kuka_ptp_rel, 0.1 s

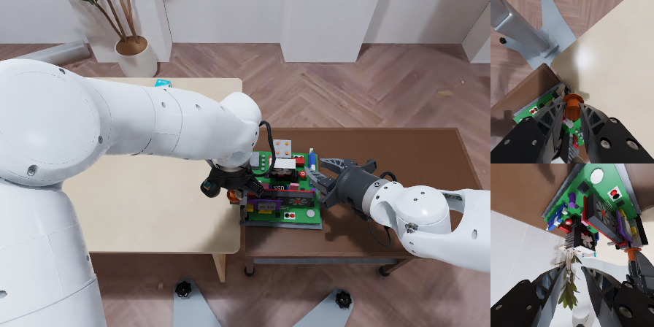R joints 22 -36 -55 -121 -90 7 21, 461 -77 184, 67 52 -52, -65 76 -8, 32. L joints -32 -74 58 -94 36 -46 -11, 422 108 127, 0 0 -100, 57 82 0, 24. Camera 85 64 814, 51 3 -86, 5 -100 0

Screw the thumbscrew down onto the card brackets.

R: GRIP(32.2)
L: PTP_REL {A1 0.62, A2 0.63, A3 -0.86, A4 0.34, A5 7.27, A6 -1.17, A7 4.65}
L: GRIP(18.9)
